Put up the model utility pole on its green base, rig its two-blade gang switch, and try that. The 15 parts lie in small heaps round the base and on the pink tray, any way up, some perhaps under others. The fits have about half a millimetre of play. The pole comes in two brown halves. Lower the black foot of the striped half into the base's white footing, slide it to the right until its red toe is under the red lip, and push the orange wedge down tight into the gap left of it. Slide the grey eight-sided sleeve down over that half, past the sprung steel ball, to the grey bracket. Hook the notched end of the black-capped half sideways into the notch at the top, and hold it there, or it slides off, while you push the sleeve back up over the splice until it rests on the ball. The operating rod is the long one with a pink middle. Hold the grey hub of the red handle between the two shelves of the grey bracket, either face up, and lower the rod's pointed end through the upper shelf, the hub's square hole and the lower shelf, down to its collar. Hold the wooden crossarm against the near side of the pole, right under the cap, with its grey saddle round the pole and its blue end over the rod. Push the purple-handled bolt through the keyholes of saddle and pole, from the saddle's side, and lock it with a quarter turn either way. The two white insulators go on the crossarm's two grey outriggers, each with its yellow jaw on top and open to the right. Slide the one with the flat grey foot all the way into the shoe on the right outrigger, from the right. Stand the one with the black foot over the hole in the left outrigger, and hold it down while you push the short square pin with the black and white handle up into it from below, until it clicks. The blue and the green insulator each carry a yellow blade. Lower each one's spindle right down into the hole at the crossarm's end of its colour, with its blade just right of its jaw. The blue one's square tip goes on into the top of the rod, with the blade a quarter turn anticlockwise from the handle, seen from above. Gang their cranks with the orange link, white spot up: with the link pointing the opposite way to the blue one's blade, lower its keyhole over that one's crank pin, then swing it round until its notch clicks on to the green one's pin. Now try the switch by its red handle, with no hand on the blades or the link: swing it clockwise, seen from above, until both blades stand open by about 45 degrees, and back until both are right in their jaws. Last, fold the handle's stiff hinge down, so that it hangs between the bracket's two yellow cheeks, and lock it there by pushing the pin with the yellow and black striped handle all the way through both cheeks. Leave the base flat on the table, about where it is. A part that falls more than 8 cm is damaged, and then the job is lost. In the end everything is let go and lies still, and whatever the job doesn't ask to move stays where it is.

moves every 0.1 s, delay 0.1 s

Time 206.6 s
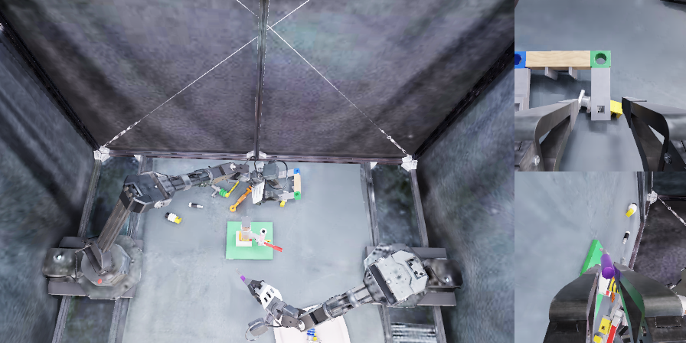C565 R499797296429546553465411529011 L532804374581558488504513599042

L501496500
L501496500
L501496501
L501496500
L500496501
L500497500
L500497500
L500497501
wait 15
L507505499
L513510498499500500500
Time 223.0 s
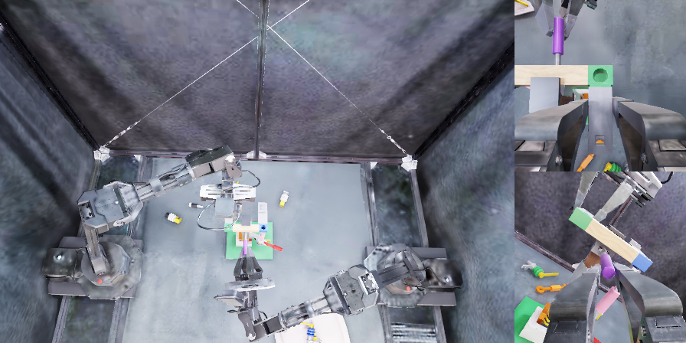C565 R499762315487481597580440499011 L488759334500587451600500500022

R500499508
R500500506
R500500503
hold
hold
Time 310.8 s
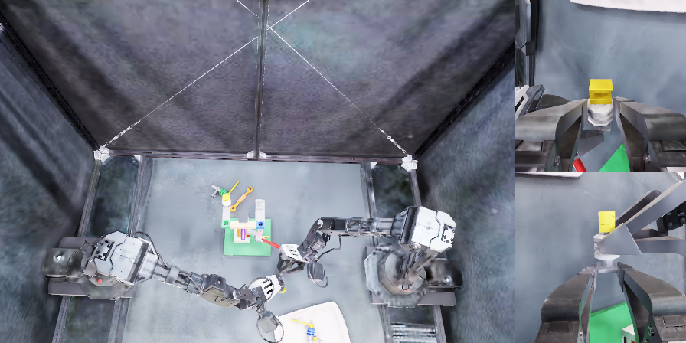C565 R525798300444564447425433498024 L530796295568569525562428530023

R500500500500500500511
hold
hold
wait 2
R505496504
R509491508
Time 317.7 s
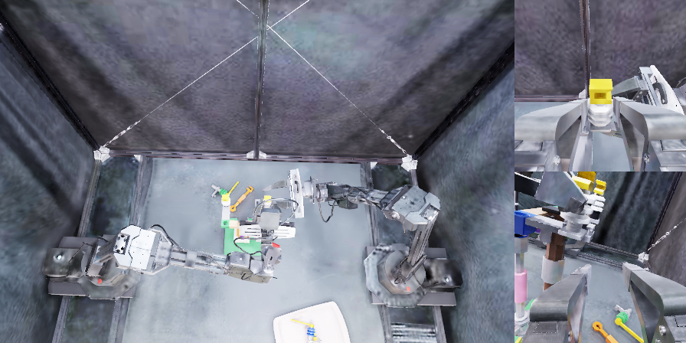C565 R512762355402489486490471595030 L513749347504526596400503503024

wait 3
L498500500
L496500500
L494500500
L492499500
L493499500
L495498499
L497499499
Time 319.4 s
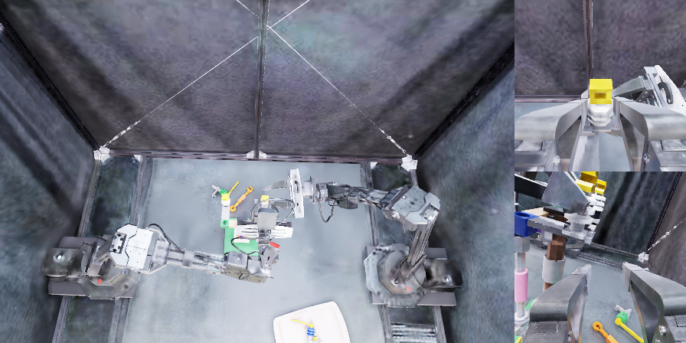C565 R512762355402489486490471595030 L511749347504526596400503503024

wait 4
L499500500500499501490
L498501501500498503490
L496501500
L495501500
L494501501
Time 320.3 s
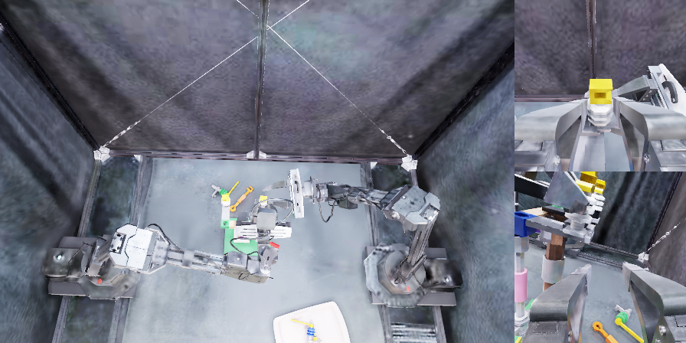C565 R512762355402489486490471595030 L510749347502526596400501502024

L492500501
L495500501
hold
hold
hold
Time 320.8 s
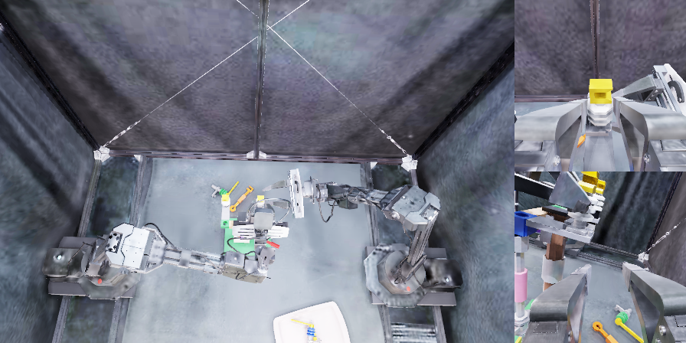C565 R512762355402489486490471595030 L508749347502527596400500502024

L500500500500501500514
L500500501500500499511
L500500501500500500508
L501498501
L501498501
L501498501
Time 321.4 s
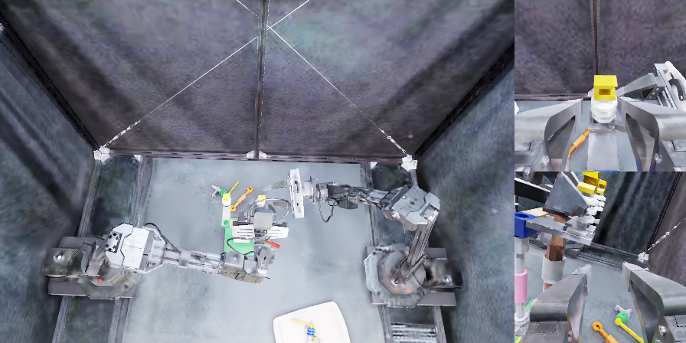C565 R512762355402489486490471595030 L508750347502527596400500502034

L500496493
L500495486
L500492473
L500490465
L504495456497503504500
L507502451494507509500
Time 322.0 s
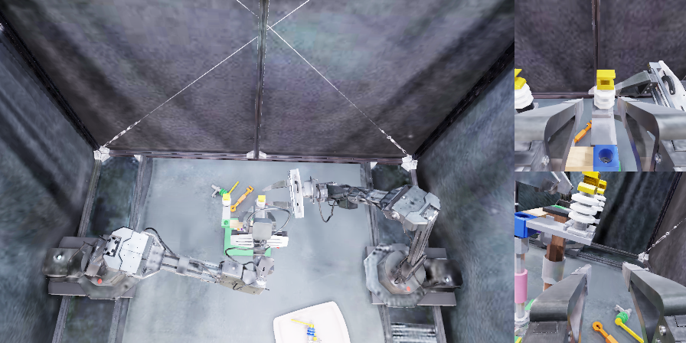C565 R512762355402489486490471595030 L508746334504528596400498504034

L515521448489516518500
L520534447485523525500
L524543448483529527500
L525546449483531527500
L524547448484533525500
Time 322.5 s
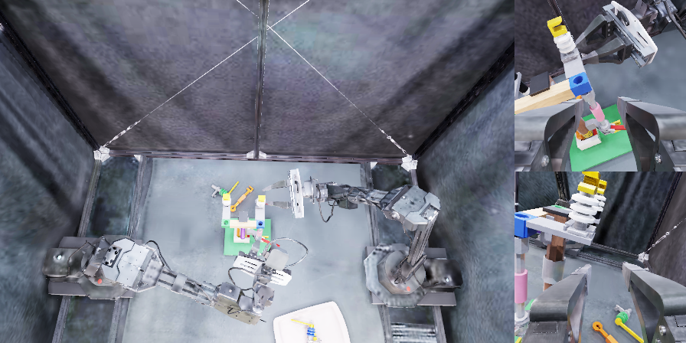C565 R512762355402489486490471595030 L514758315520550584414469540034

L524547446484534524500
L523546443485536521500
L523546441485537519500
L523545436485539515500
L523544434485540513500
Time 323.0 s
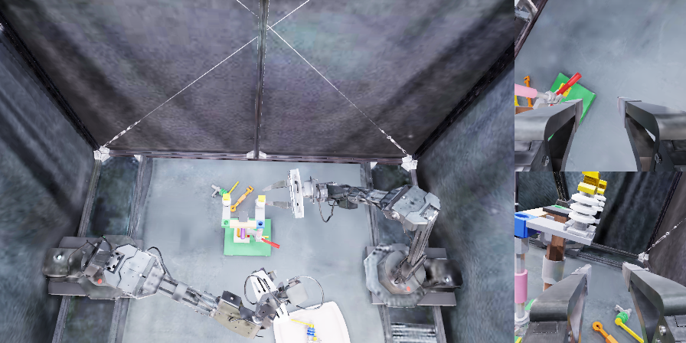C565 R512762355402489486490471595030 L524777292538576553463460584034

L525543434486539508500
L527543434486538505500
L528541448488530501500
L528539462491521499500
L524532481494511499500
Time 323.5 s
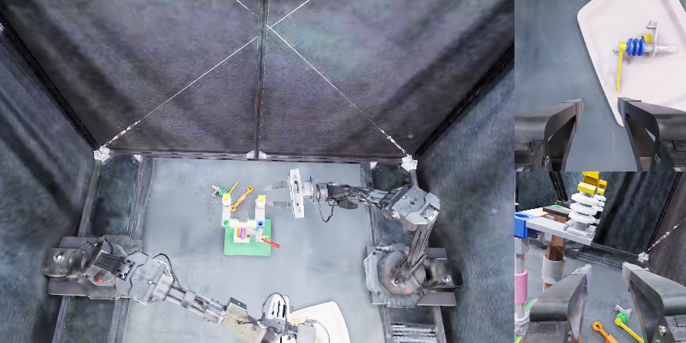C565 R512762355402489486490471595030 L535795268548586516516473595034

L520526493496504499500
L514513501497500499500
L509506503
L506500501
L505500500
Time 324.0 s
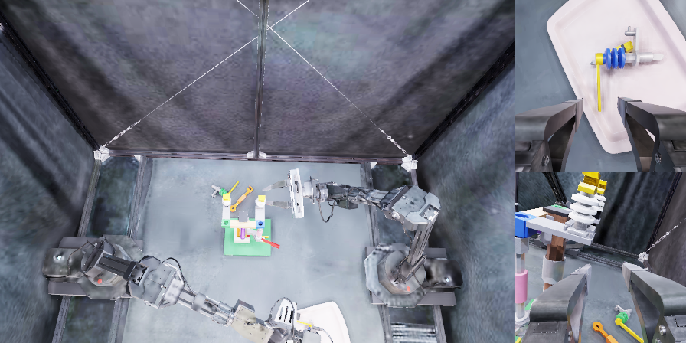C565 R512762355402489486490471595030 L539802266549586512520475595034

L505500500
L505500500
L503500500
L503500501
hold
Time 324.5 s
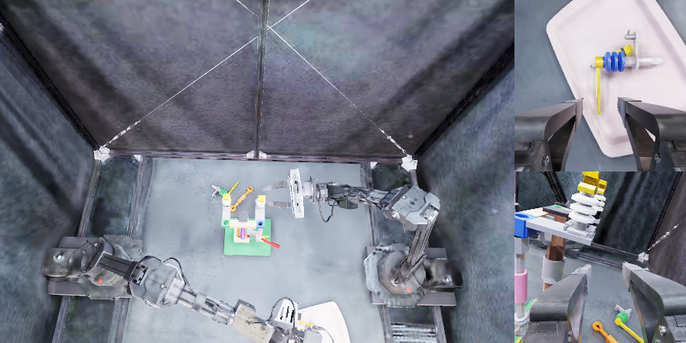C565 R512762355402489486490471595030 L540802266549586511519476595034

hold
hold
hold
L503508502501500500490
L508514503501500500490
L510518503500500500495
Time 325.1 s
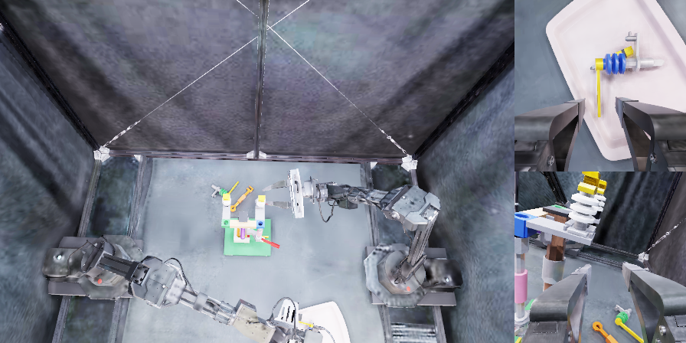C565 R512762355402489486490471595030 L541804266550586512519476595024

L510517504
L509514504
L508512502
L505507501
L502503499
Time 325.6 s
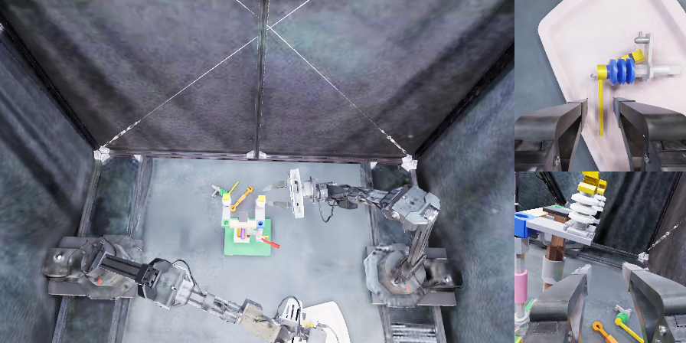C565 R512762355402489486490471595030 L545811268549586512519476595024

hold
hold
hold
L500499499500500500476
L500499499500500500476
L499500499500500500489
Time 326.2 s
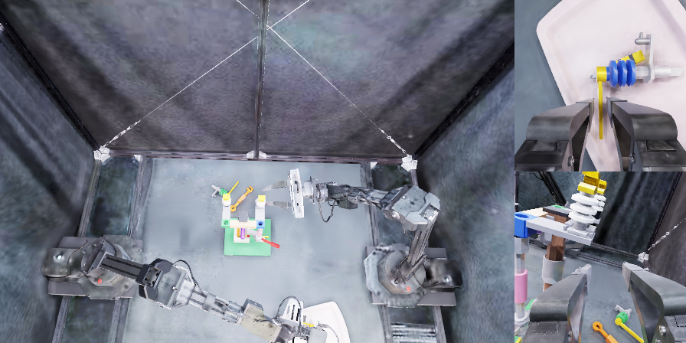C565 R512762355402489486490471595030 L545810268550586511519476595004

hold
hold
hold
L500490501
L500480501
L500471501
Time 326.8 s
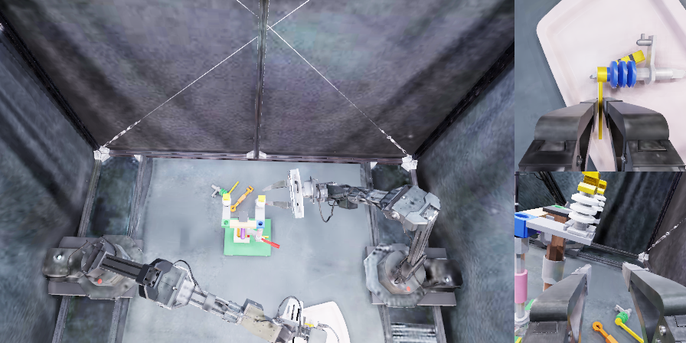C565 R512762355402489486490471595030 L545810268548587512520476595004

L501462499
L503465499499500497497
L503473499499500497497
L503481499
L503482498
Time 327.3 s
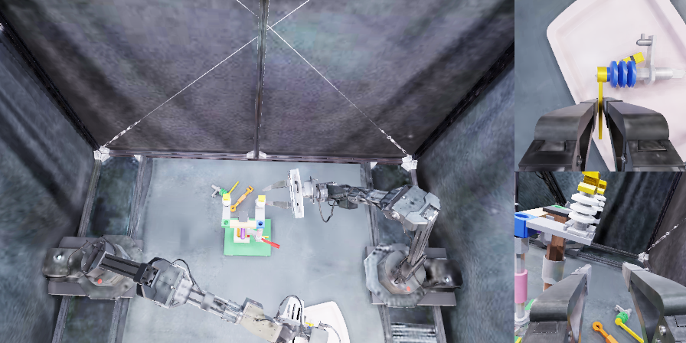C565 R512762355402489486490471595030 L544805268547587513520475595004

L503483498499500497497
L503484498
L503487499
L502492499
L501495500
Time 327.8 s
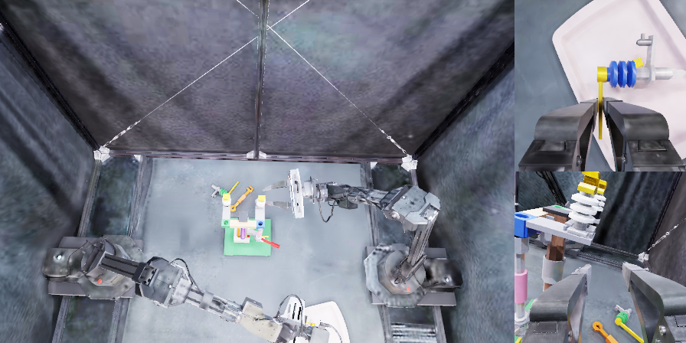C565 R512762355402489486490471595030 L545802268549586512519476595004

L501498500
hold
hold
hold
hold
R500500500500500500512 L491501508507500502497
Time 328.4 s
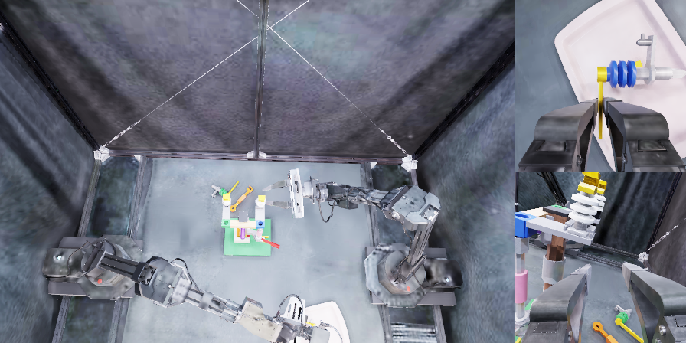C565 R512762355402489486490471595030 L545801268550586512519476595004

R500500500500500500512 L483500516515501504497
R500504487500499498507 L469493529527501505497
R500508474500498496500 L460487535535501506497
R505513454500497492500 L456482538541501506497
R511516441500496490500 L457481540543501505497
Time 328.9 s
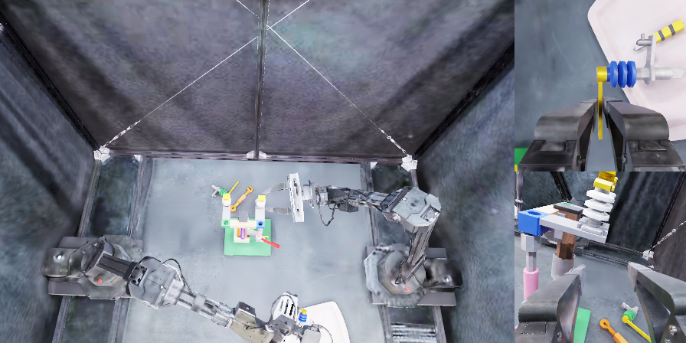C565 R512764347401493484487472595041 L535794281546577544522442579004

R519521433500495488500 L460484537544502504497
R525525431500495487500 L463486535545503504497
R529528432501494486500 L467490527545505503497
R533532433502494486500 L470492520545506502497
R531535436503494486500 L476494511539508501497
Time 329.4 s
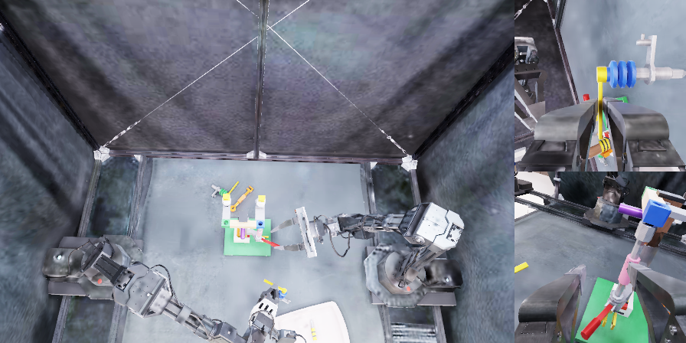C565 R522774317404512476474474593041 L521785294548537580527408527004

R530538438503493485500 L480499504535508502497
R518536446503494487500 L485504500527507501497
R507534454503495489500 L487505497521506501497
R496527469501497492500 L491508498513504501497
R489521482500498494500 L493512499508502502497
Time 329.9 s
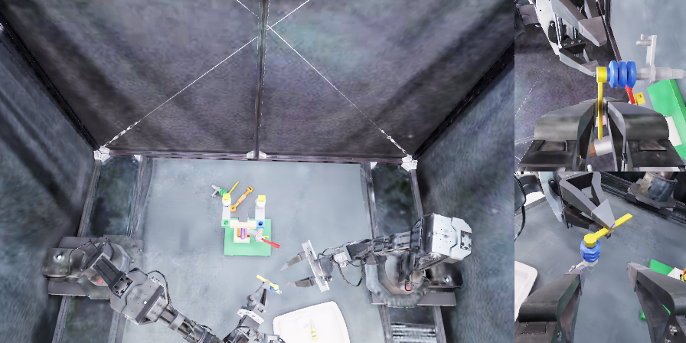C565 R528786294410528468461475588041 L517779294556508582526404492004

R491513494500500497500 L494514500505500502497
R495508499 L494514501504500502497
R499506499 L494514501504500502497
R499505499 L494513501504500503497
R500504499 L496510500503500502497
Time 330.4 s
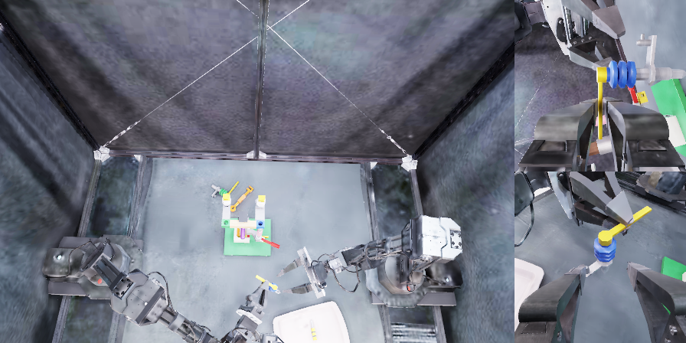C565 R526789293410529468461476589041 L516781294556506582527404489004

R500504498 L497506499
R501503498 L498504499
R500502499
hold
hold
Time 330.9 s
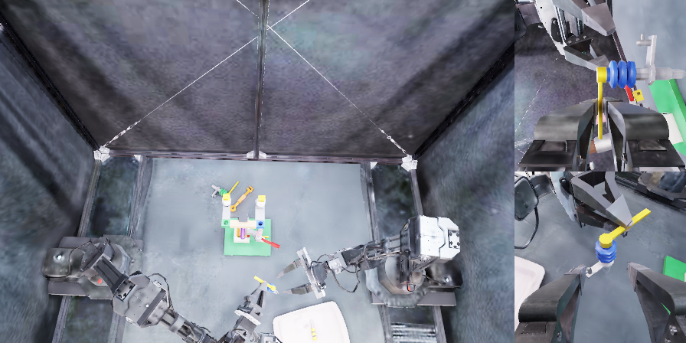C565 R526790293410530468460476589041 L515782294556506582528405488004

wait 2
R497501499500503499500
R494501498500505499500
R493502495500507499500
R492502496500508499500
R490503496499508499500
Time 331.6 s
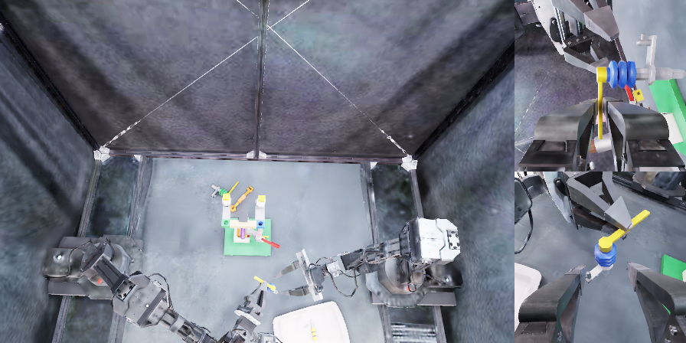C565 R523790292408531475467475591041 L515782294556506582527405488004

R489503497499507499500
R486504497499505499500
R483506497
R488504498
R495502499
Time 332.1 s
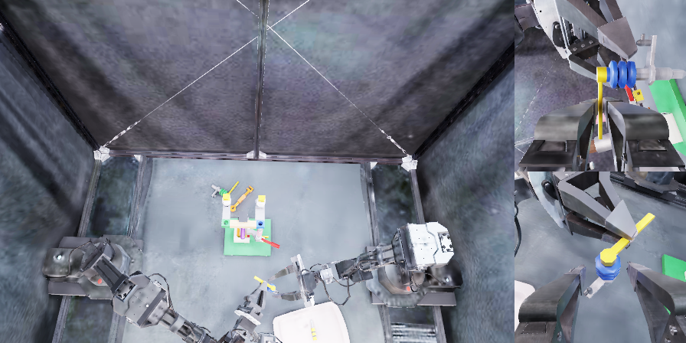C565 R517792290407532480472476593041 L515782294556506582527405488004

hold
hold
hold
R500500499500500500460
R500500499500500500460
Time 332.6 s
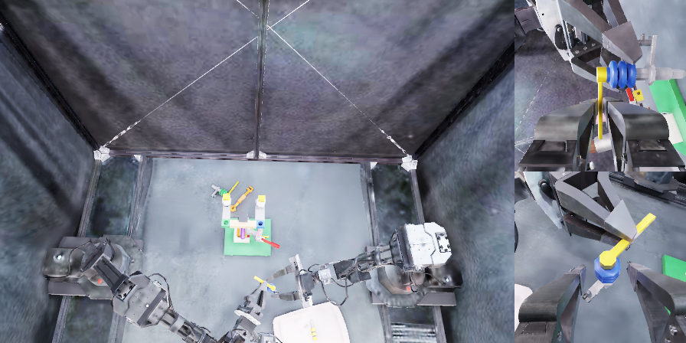C565 R517792290407532480472476593028 L515782294556506582527405488004

R500500499500500500473
R500500500500500500478
R500500500500500500478
R500500500500500500478
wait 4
L500500500500500500514
L500501500500500500512
L500500500500500500509
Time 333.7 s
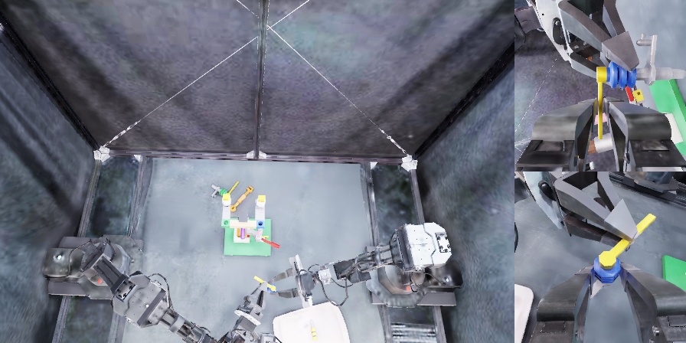C565 R517792290407532481472476593023 L515782294556506582527405488015

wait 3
L497500496
L493500491
L488499483
L485499477
L486499477
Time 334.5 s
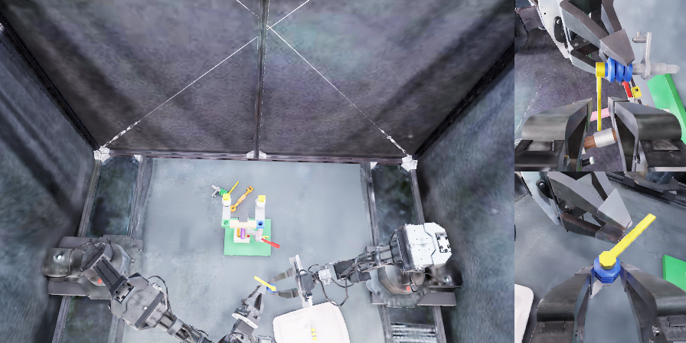C565 R517792290407532481472476593023 L512782290556506583528405488015

L488498481
R491490506501503504490 L494498489
R483481511502506508490 L498498495
R471462519502510514490 L500498498
R465449524502514518490 L501498499
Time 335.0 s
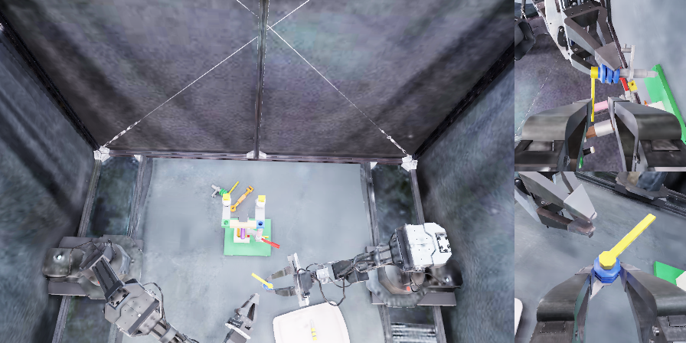C565 R512787293404525487480472594023 L509782285556505582528405487015

R463436530502517521490 L502498499
R465428532502518523490 L502498499
R471422535501520524490 L501498499
R476420537501521524490
R483418539500523523490
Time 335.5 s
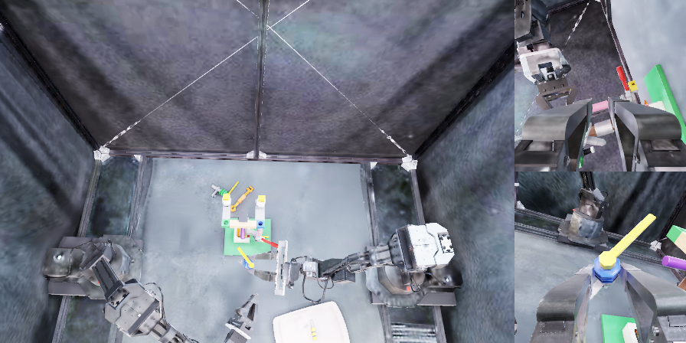C565 R497760307401494514516466593023 L509782285556505583528405487015

R489418542498525522490
R498419544495527521490
R505419546494529520490
R515423550490533518490
R523428552485535517490
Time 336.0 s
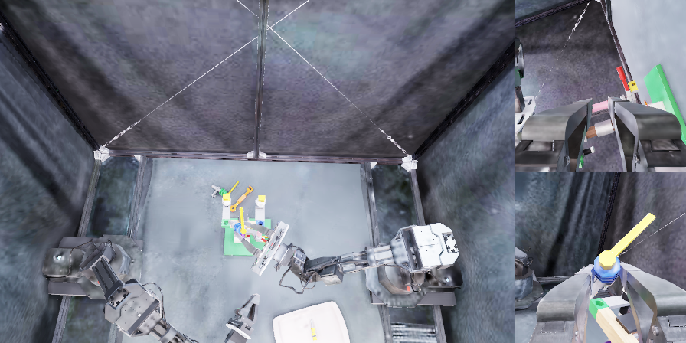C565 R495730327421471555561478576023 L509782285556505583528405488015

R530445548478536511490
R534461543472535506490
R532486527466529499490
R528503514463523494490
R519522494461514490490
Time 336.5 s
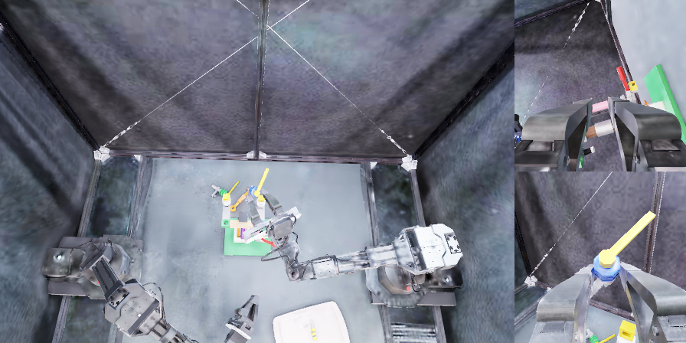C565 R507720343462501592592500538023 L509782285556505583528405488015

R511534480460508487490
R504538471466501489490
R499539469472498491490
R498531479483498495490
R497522489492498498490
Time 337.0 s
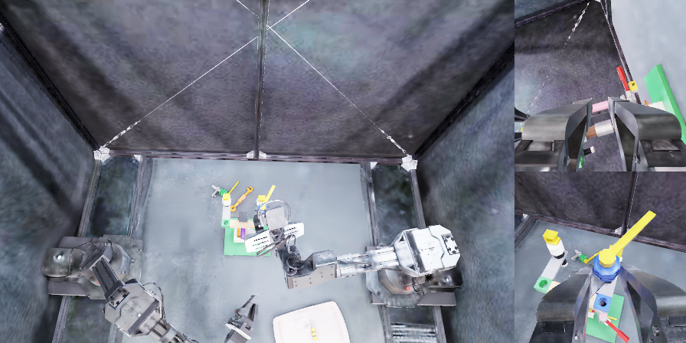C565 R510737333473550582595500531023 L509782285556505583528405488015

R498511497
R499503500
R499499501
R499498502
R499498502
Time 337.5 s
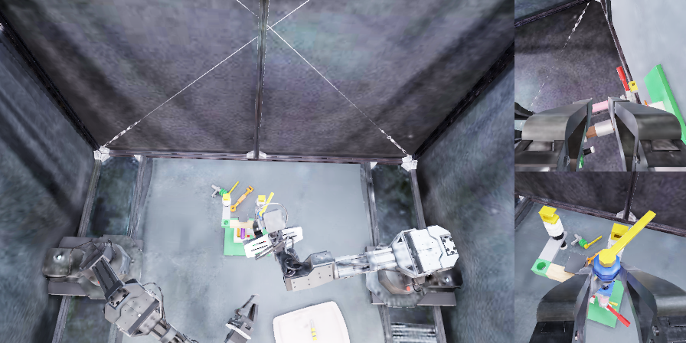C565 R510740332473552581595500532023 L509782285556505583528405488015

R499497502
R499497502
R500497502
R500497501
R500498501
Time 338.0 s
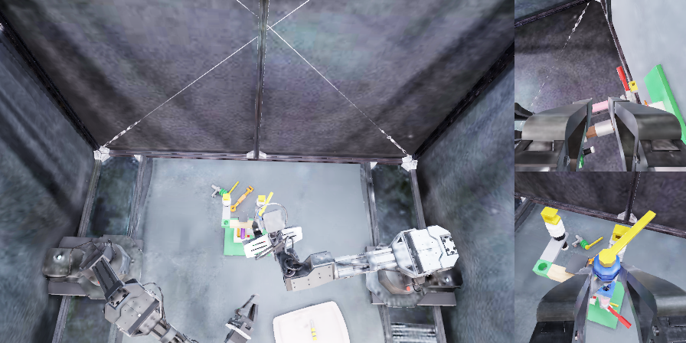C565 R509740332472552581595500533023 L509782285556505583528405488015

hold
R500498501
hold
R501503500499500501490
R502508500498501502490
R502507500
R502506501
R502506501
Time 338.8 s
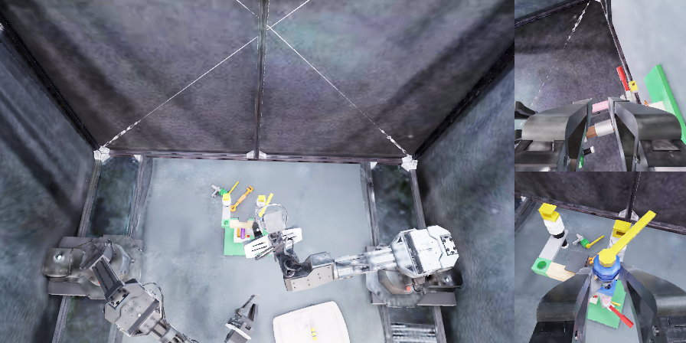C565 R509742332471552581595502532023 L509782285556505583528405488015

R502507501
R501507500
R501507500
R501508501
R501506501
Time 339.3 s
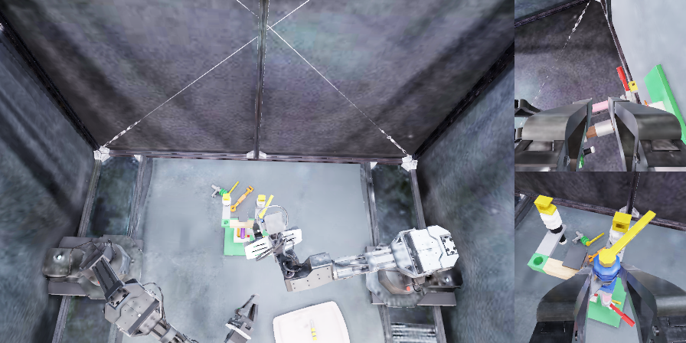C565 R510745332471552580595503532023 L509782285556505583528405488015

R500503501
R500502501
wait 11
R500503500
R500505500498500500490
R500508500
R500509500
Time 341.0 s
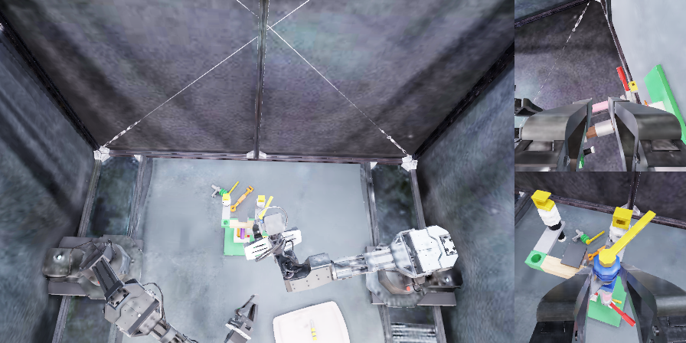C565 R509747332471553580595503532023 L509782285556505583528405488015

R500510501
R500508501
R500505501
R501502501
hold
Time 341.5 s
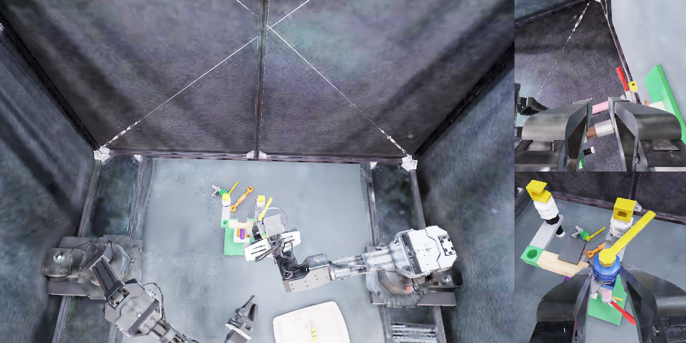C565 R509750332471554579595503532023 L509782285556505582528405488015

hold
hold
hold
R500500501500501500514 L500500500500500500529
R500500500500501500511 L501500500500500500529
R500501500500500500509 L500500500500500500517
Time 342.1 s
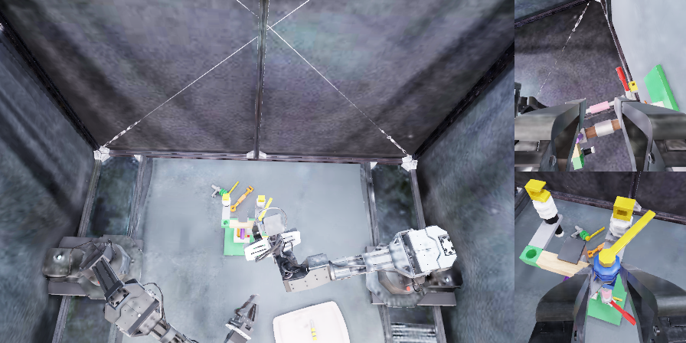C565 R509750332471554579595503532032 L509782285556505582528405488042

hold
hold
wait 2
R501496495 L496502513497495501500
R503493490 L492505527495490502500
R506488483 L479505547493483505500
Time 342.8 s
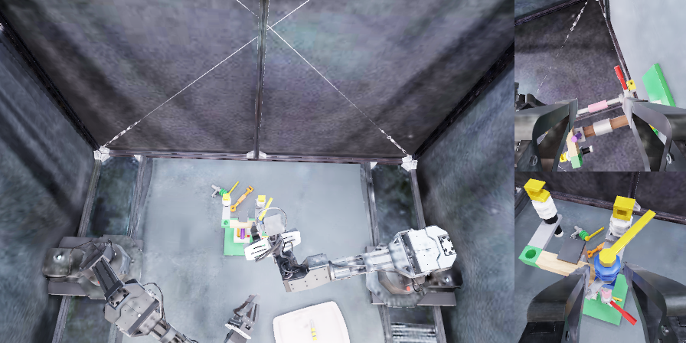C565 R510750332473553580595502531033 L507783286553508584530405490044

R507483475 L468503563492477507500
R506480473499498502500 L455500569491473509500
R506480476498498502500 L447499568492471510500
R503485485498499502500 L439498562492471510500
R501489492 L435499557492471510500
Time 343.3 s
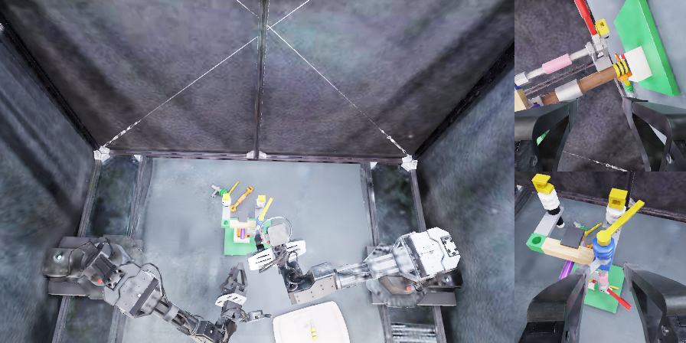C565 R513746324473554580595502531033 L489785313516523596541410515044

R501492495 L429498550491470509500
R500493495 L426498546491469508500
R500494495 L422498539491467507500
R500494495 L419498533491466505500
R500494496 L416498524491464503500
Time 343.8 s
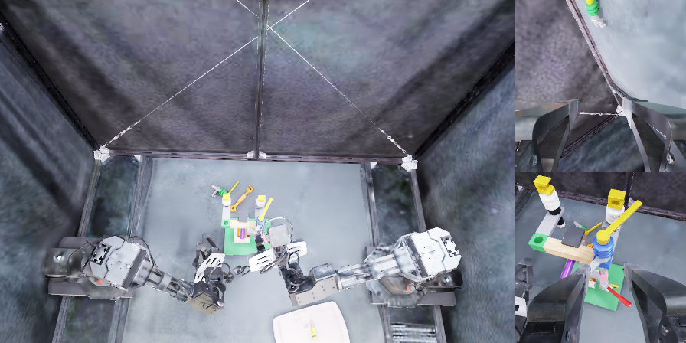C565 R513745324473554580595503531033 L457785332469535588537419545044

R500496497 L414497518492461501500
R500498499 L415498508493458499500
L416499501495455497500
L427500492498454494500
L437501486500453493500
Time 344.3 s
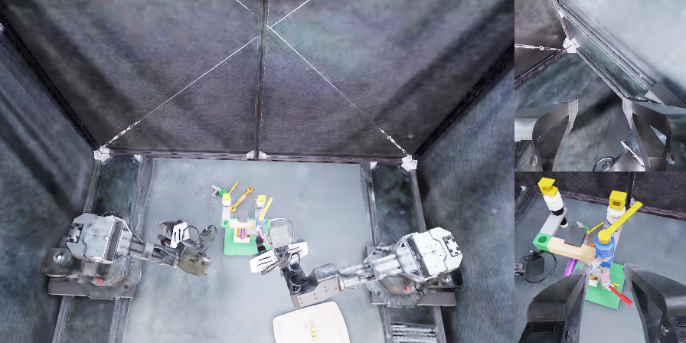C565 R513744323472554579595504531033 L422784335426545550496423564044

L454503482503454491500
L465505481506455490500
L483508484510457489500
L495510488512458488500
L511512497514459487500
